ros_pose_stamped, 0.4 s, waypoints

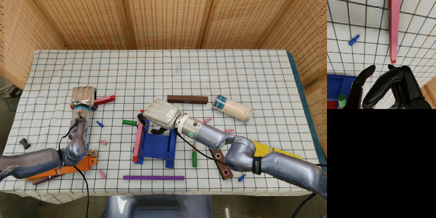R 392 27 214, -43 54 -73, 62 76 19, 27, tips -22 99 109, -40 123 135, -40 85 90, -52 87 72, -66 87 59. L 537 270 97, 17 -34 -93, 98 19 11, 27, tips 16 96 110, 39 120 136, 33 85 81, 45 87 64, 61 89 53. Camera 204 -32 850, 37 1 -93, 1 -100 -1
right_pose: {position: {x: 0.3921, y: 0.0268, z: 0.2137}, orientation: {x: -0.280, y: -0.886, z: -0.207, w: 0.307}}
right_gripper: {position: 0.0269}
right_thumb: {thumb_x: -0.0216, thumb_y: 0.0994, thumb_z: 0.1085}
right_index: {index_x: -0.0403, index_y: 0.1233, index_z: 0.1349}
right_middle: {middle_x: -0.0403, middle_y: 0.0852, middle_z: 0.0896}
right_ring: {ring_x: -0.0516, ring_y: 0.0865, ring_z: 0.0723}
right_little: {little_x: -0.0660, little_y: 0.0870, little_z: 0.0592}
left_pose: {position: {x: 0.5369, y: 0.2701, z: 0.0975}, orientation: {x: 0.630, y: 0.752, z: -0.077, w: 0.176}}
left_gripper: {position: 0.0271}
left_thumb: {thumb_x: 0.0156, thumb_y: 0.0960, thumb_z: 0.1096}
left_index: {index_x: 0.0394, index_y: 0.1200, index_z: 0.1361}
left_middle: {middle_x: 0.0331, middle_y: 0.0850, middle_z: 0.0815}
left_ring: {ring_x: 0.0446, ring_y: 0.0868, ring_z: 0.0640}
left_little: {little_x: 0.0606, little_y: 0.0886, little_z: 0.0533}

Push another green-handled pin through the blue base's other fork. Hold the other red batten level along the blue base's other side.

right_pose: {position: {x: 0.4055, y: -0.0014, z: 0.2235}, orientation: {x: -0.389, y: -0.811, z: -0.278, w: 0.336}}
right_gripper: {position: 0.0339}
right_thumb: {thumb_x: -0.0213, thumb_y: 0.0996, thumb_z: 0.1079}
right_index: {index_x: -0.0403, index_y: 0.1224, index_z: 0.1346}
left_pose: {position: {x: 0.5679, y: 0.3063, z: 0.0694}, orientation: {x: 0.591, y: 0.796, z: -0.073, w: 0.105}}
left_gripper: {position: 0.0332}
left_thumb: {thumb_x: 0.0154, thumb_y: 0.0962, thumb_z: 0.1091}
left_index: {index_x: 0.0393, index_y: 0.1196, index_z: 0.1359}
